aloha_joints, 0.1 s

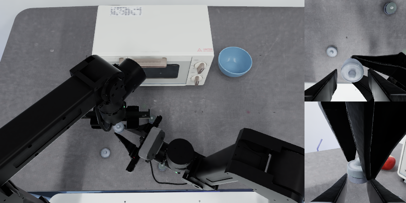R joints 62 113 33 79 2 -2, 231 108 135, 50 86 -2, 86 -50 0, 25. L joints -40 96 87 -81 -2 -39, 233 114 163, -1 1 -100, -2 -100 -1, 41. Camera 5 23 779, 44 0 -90, -2 -100 -1
[-0.703, 1.677, 1.518, -1.416, -0.027, -0.678, 0.45, 1.084, 1.966, 0.579, 1.382, 0.031, -0.028, 0.28]

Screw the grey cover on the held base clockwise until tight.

[-0.700, 1.675, 1.516, -1.407, -0.026, -0.677, 0.43, 1.084, 1.966, 0.579, 1.382, 0.031, -0.028, 0.00]
